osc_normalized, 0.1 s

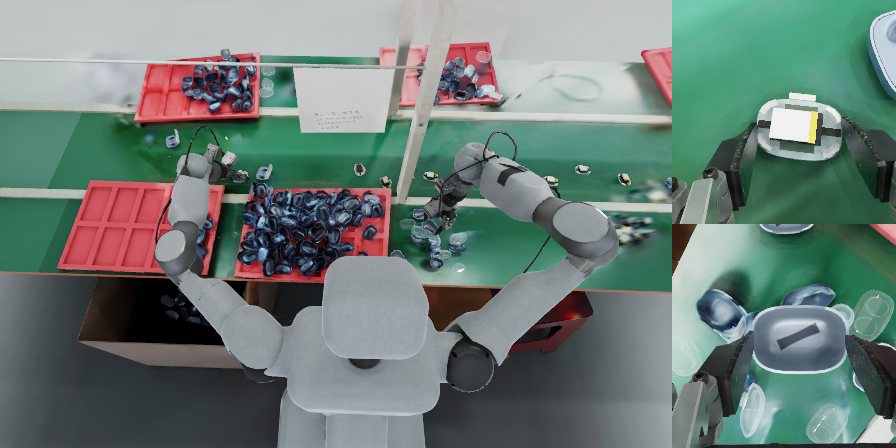R 459 -240 124, -12 17 -98, 85 53 -2, 62. L 719 456 10, 48 -23 -85, -43 -90 0, 53. Camera -140 47 1247, 47 2 -88, 4 -100 0

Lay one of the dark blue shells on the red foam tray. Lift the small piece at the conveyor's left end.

[-0.020, 0.078, -0.022, 0.001, -0.003, -0.095, 0.07, -0.017, 0.004, 0.062, 0.001, 0.007, 0.001, 0.22]
